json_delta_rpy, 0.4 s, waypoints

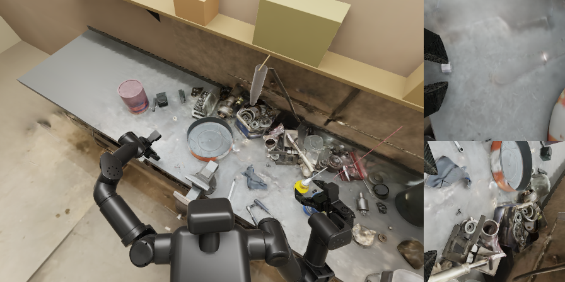R 267 -453 283, 77 26 -58, 36 -93 5, 95. L 564 328 42, 18 -19 -96, -77 -64 -2, 27. Camera -48 -15 1302, 49 -1 -87, -4 -100 -1

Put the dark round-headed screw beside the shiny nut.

{"left": {"position": {"x": -26.9, "y": -46.6, "z": -1.5}, "rotation": {"roll": 7.8, "pitch": 3.8, "yaw": -26.9}, "grip": 0.29}}
